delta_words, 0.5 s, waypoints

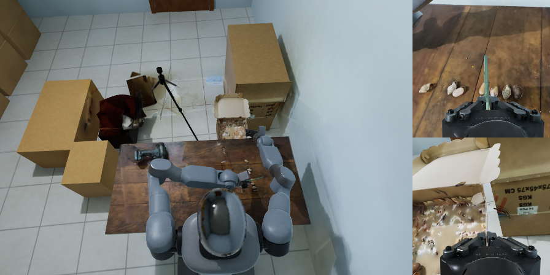R 267 1458 890, -27 63 73, 96 24 14, 4. L 239 1372 462, 51 82 25, 27 13 -95, 7. Camera 1419, -2 87 49, 100 2 0

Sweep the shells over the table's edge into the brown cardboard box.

R right 0 tipaway 0 close 4 L right 38 down 18 near 89 tipnear 2 ccw 1 tipright 1 close 7
